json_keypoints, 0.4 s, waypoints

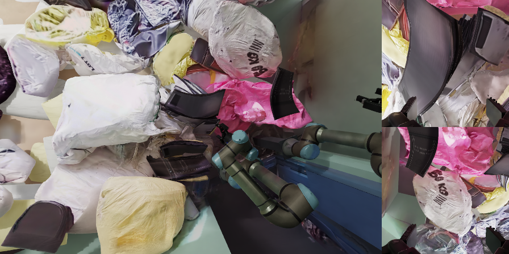R 369 -215 846, 47 -1 -88, 2 100 0, 88. L 371 298 322, 50 28 -82, -86 11 -49, 87. Camera 532 554 1496, -7 -8 -99, -34 -94 10
{"right": {"points": [312.6, -213.8, 951.9, 368.3, -269.1, 846.3, 370.6, -161.5, 846.1]}, "left": {"points": [310.3, 264.9, 420.3, 324.5, 304.3, 295.6, 417.1, 292.3, 348.7]}}

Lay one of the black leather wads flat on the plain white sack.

{"left": {"points": [288.2, 264.2, 416.1, 253.9, 338.5, 313.2, 356.0, 305.2, 311.1]}}
